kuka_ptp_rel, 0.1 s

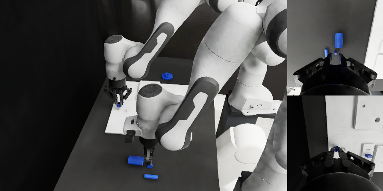R joints 20 31 -8 -113 7 144 51, 598 -113 57, 0 0 -100, -100 -3 0, 15. L joints -17 6 8 -153 -3 159 -53, 413 192 65, 0 0 -100, 4 -100 0, 26. Camera 345 798 880, 11 -76 -64, -99 -15 0

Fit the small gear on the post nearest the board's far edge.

R: PTP_REL {A1 -0.01, A2 0.02, A3 0.00, A4 0.05, A5 -0.01, A6 -0.04, A7 0.00}
R: GRIP(0.0)
L: GRIP(26.2)
